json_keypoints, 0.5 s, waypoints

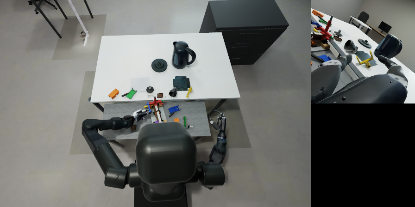R 355 -360 156, 75 66 -2, 57 -64 51, 46, tips -1 94 169, -4 160 182, -10 98 117, -31 99 119, -48 100 120. L 430 78 36, 6 -99 -12, 69 13 -71, 30, tips -7 110 158, -6 166 167, 8 110 110, 33 113 109, 41 114 111. Camera 40 24 1092, 40 1 -92, -2 -100 -2
{"right": {"points": [264.7, -438.7, 158.5, 336.2, -338.8, 139.0, 373.9, -380.7, 172.5], "thumb": [-0.6, 94.3, 168.5], "index": [-4.0, 160.0, 182.0], "middle": [-9.6, 97.7, 117.0], "ring": [-30.6, 98.9, 118.9], "little": [-47.8, 100.4, 120.4]}, "left": {"points": [422.5, 197.1, 50.5, 447.5, 81.6, 17.8, 413.0, 74.9, 53.6], "thumb": [-7.3, 110.3, 158.1], "index": [-6.4, 165.8, 167.4], "middle": [7.8, 109.5, 109.6], "ring": [32.7, 112.7, 109.3], "little": [41.3, 114.3, 110.9]}}

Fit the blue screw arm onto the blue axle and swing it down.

{"right": {"points": [264.7, -438.6, 158.6, 335.0, -337.3, 138.0, 375.2, -382.1, 173.9], "thumb": [-0.6, 94.7, 168.4], "index": [-3.9, 159.3, 182.0]}, "left": {"points": [414.0, 194.7, 36.2, 432.6, 78.1, 12.8, 416.7, 74.9, 24.4], "thumb": [-7.3, 110.0, 158.2], "index": [-6.4, 165.5, 167.3]}}
